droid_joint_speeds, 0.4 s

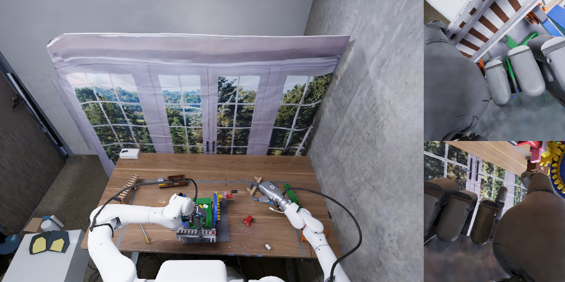R joints -69 -65 3 -98 -16 34 -2, 527 -257 234, 33 48 -81, -92 -4 -39, 27, tips -72 -143 226, -70 -179 228, -35 -148 128, -15 -150 123, 1 -156 117. L joints -17 46 86 -142 4 70 -59, 323 22 183, -61 11 -79, 79 -3 -61, 61, tips -64 136 222, -66 211 222, -27 155 120, -5 155 118, 13 161 109. Camera -129 -55 1312, 70 1 -71, 1 -100 -1

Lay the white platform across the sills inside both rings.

[0.00, 0.00, 0.00, 0.00, 0.00, 0.00, 0.00, 0.70, 0.000, 0.000, 0.000, 0.000, 0.000, 0.000, 0.000, 0.000, 0.000, 0.000, 0.000, 0.000, 0.000, 0.000, 0.000, 0.05, -0.12, 0.10, 0.11, 0.19, 0.15, 0.24, 0.81, 0.000, 0.000, 0.000, 0.000, 0.000, 0.000, 0.000, 0.000, 0.000, 0.000, 0.000, 0.000, 0.000, 0.000, 0.000]
